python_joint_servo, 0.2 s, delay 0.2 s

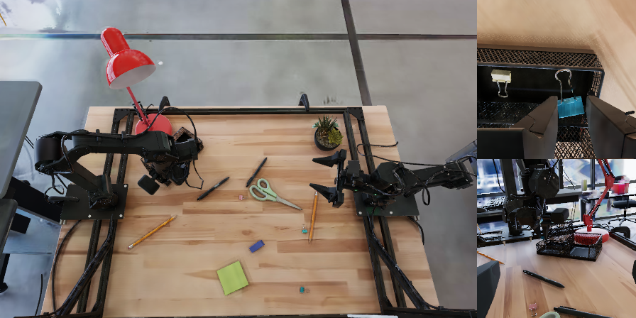R joints 9 1 1 2 23 3, 30 -220 192, 24 97 1, 97 -24 -7, 80. L joints 17 87 53 -62 -7 53, 84 258 66, 9 13 -99, -80 59 0, 15. Camera -305 23 1026, 42 -2 -91, -2 -100 1
right.servo_j([0.159, 0.024, 0.010, 0.033, 0.400, 0.059])
right.gripper.move(0.080)
left.servo_j([0.288, 1.511, 0.917, -1.075, -0.130, 0.919])
left.gripper.move(0.015)

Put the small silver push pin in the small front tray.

left.servo_j([0.362, 1.572, 0.850, -0.948, -0.146, 1.028])
left.gripper.move(0.000)
